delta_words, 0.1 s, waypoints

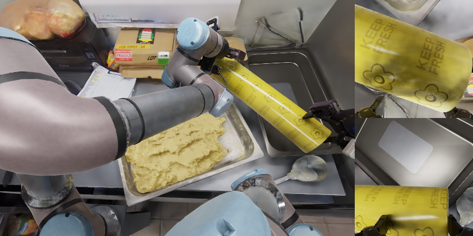R 414 553 225, -22 94 25, 60 33 -73, 88. L 189 552 541, 54 71 46, -79 23 57, 87. Camera 769, -2 90 44, 100 3 0

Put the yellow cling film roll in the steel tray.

R right 4 up 1 near 2 tipaway 1 cw 4 close 1 L right 32 away 3 tipnear 1 cw 4 close 1
